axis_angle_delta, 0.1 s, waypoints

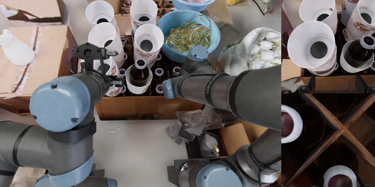R 468 -271 374, 0 0 -100, -70 -71 0, 48. L 347 92 706, 62 -3 -78, -5 -100 0, 69. Camera 75 -9 1151, 42 -4 -90, -4 -100 2

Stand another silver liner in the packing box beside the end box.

right position: 0.0 0.0 4.0; rotation: -0.13 0.99 0.00 0.1; gripper: 0.8
left position: -0.1 0.0 0.0; rotation: -0.78 0.56 -0.28 0.4; gripper: 7.0
